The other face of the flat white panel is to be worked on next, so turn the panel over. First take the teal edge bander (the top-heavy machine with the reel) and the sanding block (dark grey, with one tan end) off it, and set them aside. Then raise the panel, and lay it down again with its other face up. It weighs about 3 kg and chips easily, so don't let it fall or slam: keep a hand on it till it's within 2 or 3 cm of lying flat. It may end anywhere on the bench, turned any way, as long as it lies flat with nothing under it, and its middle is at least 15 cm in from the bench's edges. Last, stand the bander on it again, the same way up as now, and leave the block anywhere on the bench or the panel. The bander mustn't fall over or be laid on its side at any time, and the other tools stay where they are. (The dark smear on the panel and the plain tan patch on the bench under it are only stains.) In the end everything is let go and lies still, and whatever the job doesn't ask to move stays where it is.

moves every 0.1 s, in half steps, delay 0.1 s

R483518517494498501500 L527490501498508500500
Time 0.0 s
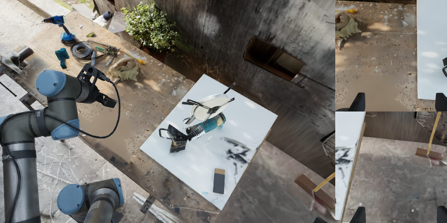C561 R625701259524587542586501449087 L439699377527587542584501445088

R468534533491494504500 L553482502496514501500
R440564560483490507500 L598466504494526501500
R427580575479488508500 L621458504492532501500
R411594590473488509500 L643450503491538504500
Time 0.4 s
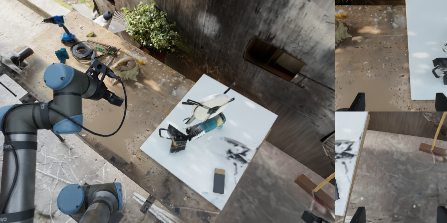C561 R618708266520591537588500452087 L450695377530588537577500437088

R411598590473486509500 L647452505491538504500
R409598590471486510500 L654458505491538504500
R408596593474486511500 L656464505490538502500
R406596595471486510500 L660476504490536502500
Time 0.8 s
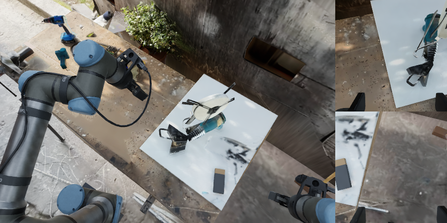C561 R602725282513597522592497460087 L477686378536590524560497420088

R408596595474486511500 L660484504492534501500
R408596595473486509500 L660496506492532501492
R408596595474486511500 L660502506493530503492
R406596593474486511500 L647508505494526503489
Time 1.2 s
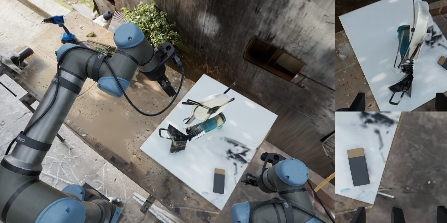C561 R586743299505600506595497468087 L505684379539592511542493409084

R406596593474484511500 L635508503494524501500
R414588585475486509500 L596506504496518501495
R422582580477488508500 L572504503496514501500
R442560558483492507500 L533502502498506500500
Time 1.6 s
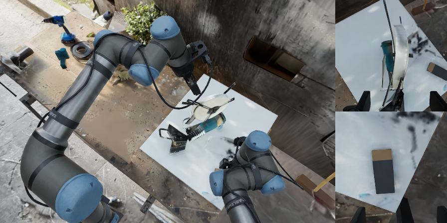C561 R570759315499599490597499477087 L527685380539592503529490405076

R457544541489494504500 L515502501
R479520518494496501500
R489510508
hold
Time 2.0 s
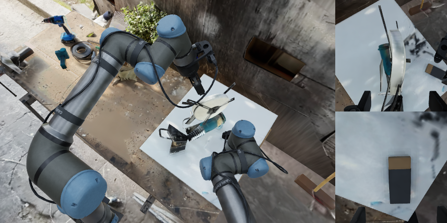C561 R564766321497599483598499481087 L530685380539592501527490404075

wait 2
R499526496 L512524500500502500500
R503554493 L525546501
R506590487500498500494 L541578500500504500500
R507606482500496500494 L547590501500504500500
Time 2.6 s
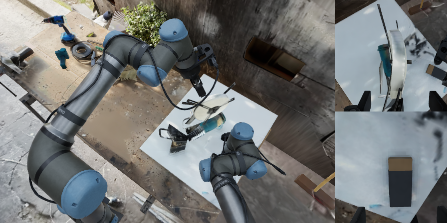C561 R563772321497599483598499481087 L533690380539592501527490404075

R506612480500496500493 L547596499500504502496
R505606481 L543590500
R501588485 L535576500
R499574486 L528566499
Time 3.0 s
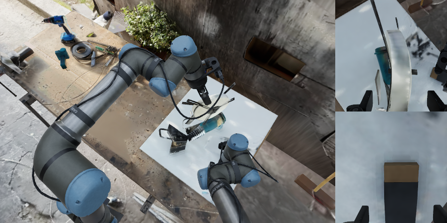C561 R564791318497599483599500483080 L541706380538592500525490404071

R499552492 L520546498
R499540492 L516536499
R499520496500500500460 L508518499500500500460
R502510498500500500460 L504510499500500500460
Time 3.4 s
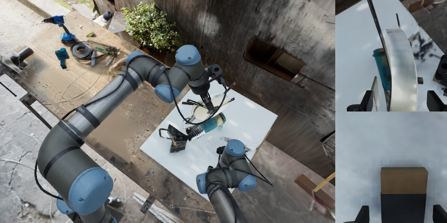C561 R564800316497599483599500483079 L544715380538592500525490404070

R502502500500500500460 L500500498500500500460
R502502500500500500460 L502498500502500500460
R500500500500500500460 L500498500500500500463
R500500500500500500460 L500498500502500500470
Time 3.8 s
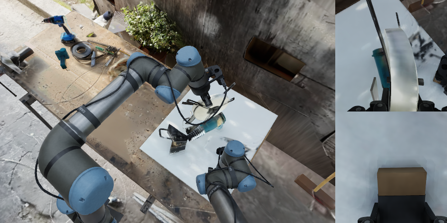C561 R564801316497599483599500483052 L544715380538592500525490404029

R500500500500500500460 L500498500500500500472
L500498500500500500472
L500498500500500500472
hold
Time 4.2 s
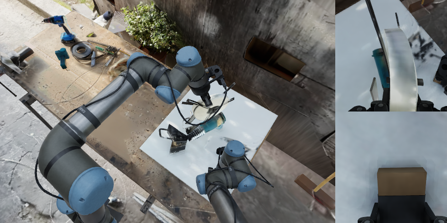C561 R564801316497599483599500483052 L544715380538592500525490404029

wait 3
R500486500 L500486500
R500472500 L500476500
R500446500 L500454500
R500430502 L502444500
R500428502 L502440502
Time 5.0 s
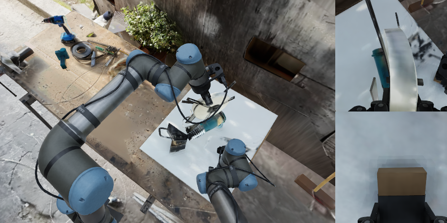C561 R564795316498598483599500483052 L544711380538592500525490404029

R500438502 L502446502
R500464500 L502466502
R500482502 L500484500
hold
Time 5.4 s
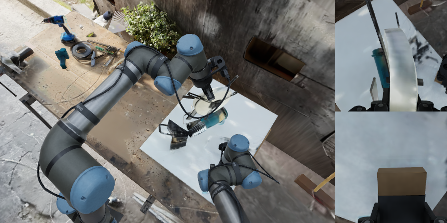C561 R564786316497598483599500483052 L544703380538592500525490404029

hold
L502494500
L502494500
L502494500
L500496500
L500496500
hold
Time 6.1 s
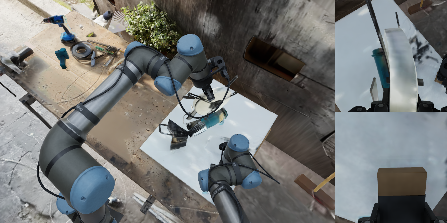C561 R564786316497598483599500483052 L544703380538592500525490404029

hold
hold
R495502493500508500490 L483500505500496500490
R490502488500514500490 L465498509500492500490
R477504476500528500490 L432498517500484500490
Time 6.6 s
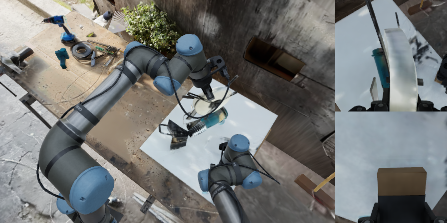C561 R564786315497599483598500481052 L543703381539592501526490404029

R470504469500536500490 L414498520500480500490
R462506460500548500490 L388498529500472500490
R460504459500550500490 L374498532500470500490
R457506455500552500490 L362498534500466502490
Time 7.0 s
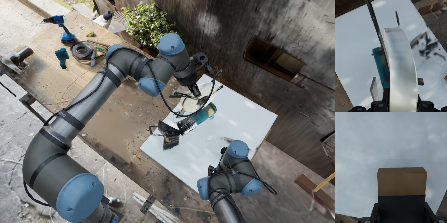C561 R559787310493599484591500458052 L527702384538592506538490408029

R457506455500552500490 L362498534500466502490
R459506455500552500490 L362496534500466500490
R459506457500552500490 L360498535500466500490
R459506455500552500490 L362498536500468500490
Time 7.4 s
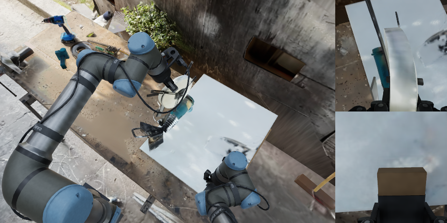C561 R551787302489599487572500431052 L502701391536592514557490418029

R457506455500552500490 L363500538500468500490
R457504455500552502490 L362500543498468500490
R457506457500552502490 L363502542498468500490
R459506457500552500490 L366502546498470500490
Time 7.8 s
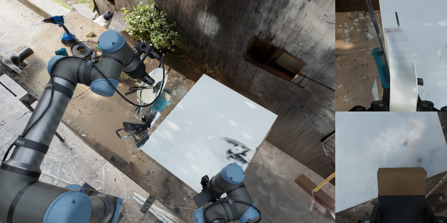C561 R544788295485599492546500411052 L478700398533592521572490431029

R459506455500552500490 L364504546500470500490
R459506455500552500490 L367504550500470500490
R459506455500552500490 L367506552500470500490
R462516458498550500490 L370506557498472500490
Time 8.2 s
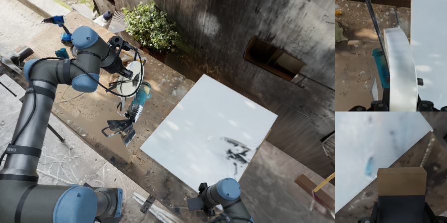C561 R537789287483598498515500401052 L454700407528592527584490446029

R464524460500548500490 L368506558500472500490
R474550472500532500490 L371506559498472500490
R485564485500518500490 L369508561500472500490
R497568494 L372508565498474500490
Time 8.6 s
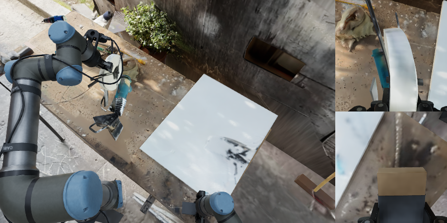C561 R531794281483598502490500401052 L431701417523592531592490461029

R499554496 L372508565500474500490
R499538496 L372506567500474500490
R500530498 L370510567500474500490
R500516498 L373510569498474500490
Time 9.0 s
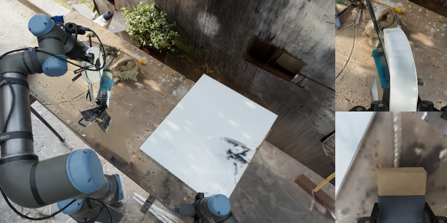C561 R531803281482598502488500401052 L408702429518592535597490477029

R500508498 L373510569498474500490
L373508571500474500490
L373508569500474500490
L373510569500476500490
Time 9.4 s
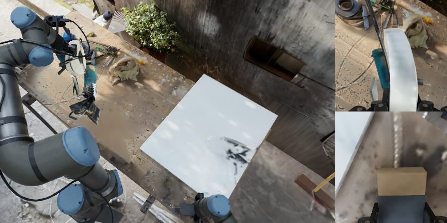C561 R531805281483598502488500401052 L386703441512592537599490492029

L373510569498474500490
L375512569500476500490
L378512566500474500490
L396528554500480500490
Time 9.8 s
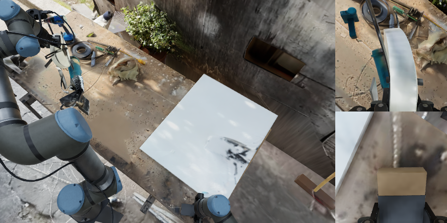C561 R531805281483598502488500401052 L363704453506592538599490508029

L413540547498482500490
L452558525498490500490
L474564513
L496560499
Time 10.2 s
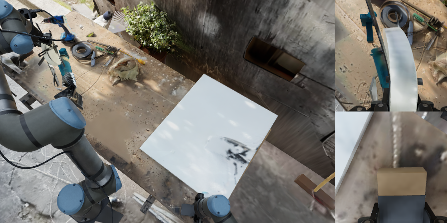C561 R531805281483598502488500401052 L350711461502592538598490517028

L500546500
L500530500
L500524498
L500516498
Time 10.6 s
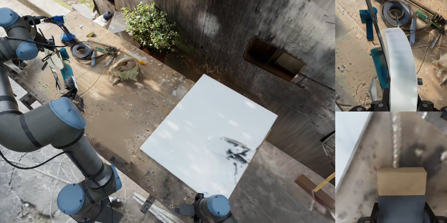C561 R531805281483598502488500401052 L350718461502592539598490518029

L500510498
L500506498
L500506498
L500506498
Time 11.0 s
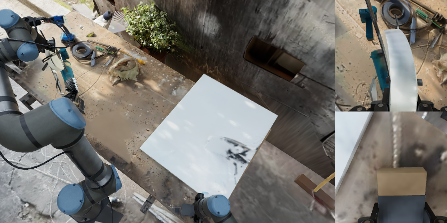C561 R531805281483598502488500401052 L350719461502592539598490518028

L500504498
L500504498
L500504498
L500504498
R500500500500500500527 L500504498500500500540
R500500500500500500527 L500504498500500498540
R500500500500500500527 L500504498500500498540
R500500500500500500521 L500502500500500498538
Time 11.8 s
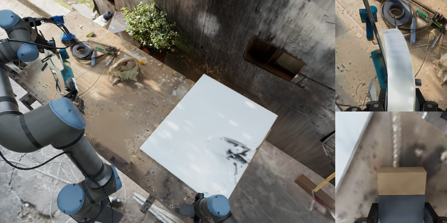C561 R531805281483598502488500401064 L350719461502592539598490518043

R500500500500500500509 L500504502500500500525
L500502502500500500512
hold
hold
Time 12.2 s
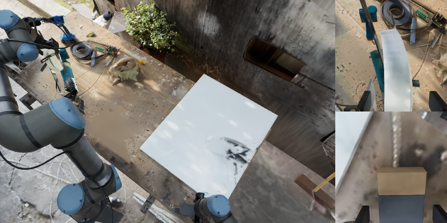C561 R531805281483598502488500401079 L349720461502592539598490518075

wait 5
R502478500 L499484492
R504454497 L499468486
R506410497 L497436472
R509384496 L496414466
R542372504510498498500 L500396455
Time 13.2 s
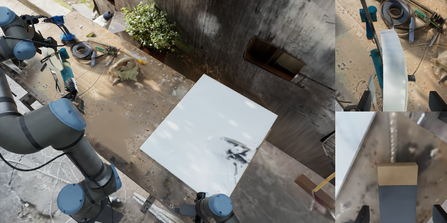C561 R531795280483599501488499401079 L350713458503592538598490518075

R573378511518496497500 L505390452500502502500
R618414522531494494500 L541406449498508502500
R636442529536492495500 L575422453498512502500
R653476532542490494495 L621472463496518503491
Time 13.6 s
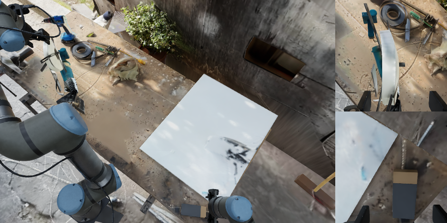C561 R545776282485598513491512401079 L353696450503593538598490515075

R653484534542490494495 L641502473497520505491
R655492532541492492493 L655534481497524505486
R655492534541492492500 L654534483497524505495
R655494532541490492495 L652538483497524505490
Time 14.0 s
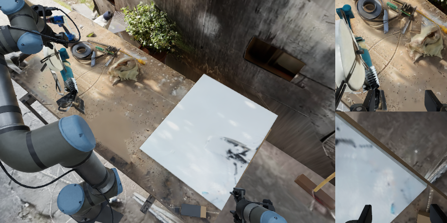C561 R576773289487591540498540408072 L382697445507593535600493500061

R655496534542490494500 L654538483497522505494
R653500534544488496495 L652542485497522505489
R651506536546486497500 L652546485496522503494
R647520543551480501495 L648554488497524505489
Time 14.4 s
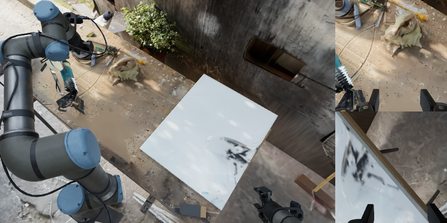C561 R600772294486579560505561421068 L406703442509594532599495488053

R644532550553476502500 L646560489497522505494
R615566560559464509495 L643568491497524505489
R590590564562456515500 L639574492494522503494
R548608560555452520500 L633584495496522503489
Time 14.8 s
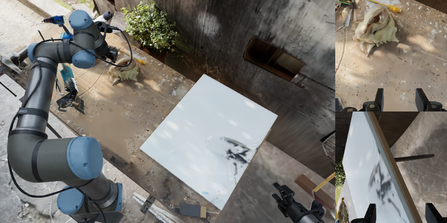C561 R623780304471554579514584448063 L433714440511595528596497474042

R529604556548454519500 L631588495497522505494
R509580539533464514500 L626598499497522505488
R510560529527474511500 L624602499497522505493
R504526511511488506500 L618610502496520503487
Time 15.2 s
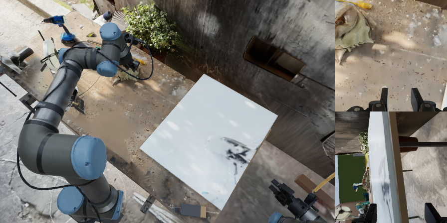C561 R628797313445527579514596478062 L456730440512596525592498461030

R505512505505496503500 L612612501496520503493
L607618504496520503488
L605620505497520505493
L605622505497520505488
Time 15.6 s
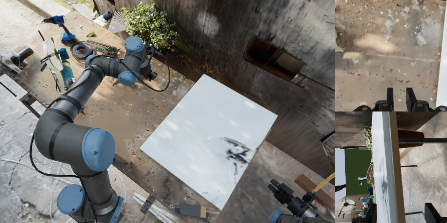C561 R628799314442523578513597481062 L477751440514597521586499450017

L605620505497520505493
L599616506496518503489
L593614505496518503495
L574606504498512502493
